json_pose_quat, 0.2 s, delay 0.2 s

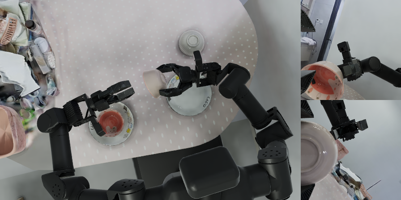R 400 81 199, 5 100 -1, 82 -5 -57, 107. L 389 169 273, 22 -98 0, -30 -7 -95, 72. Camera 280 118 1540, 4 -1 -100, -21 -98 0
{"right": {"position": [0.400, 0.081, 0.199], "rotation": [0.614, -0.640, -0.312, -0.342], "gripper": 0.107}, "left": {"position": [0.389, 0.169, 0.273], "rotation": [0.033, 0.187, -0.681, 0.707], "gripper": 0.072}}

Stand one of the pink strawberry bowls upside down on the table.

{"right": {"position": [0.409, 0.088, 0.165], "rotation": [0.524, -0.666, -0.436, -0.304], "gripper": 0.075}, "left": {"position": [0.390, 0.184, 0.273], "rotation": [0.118, 0.307, -0.628, 0.705], "gripper": 0.108}}
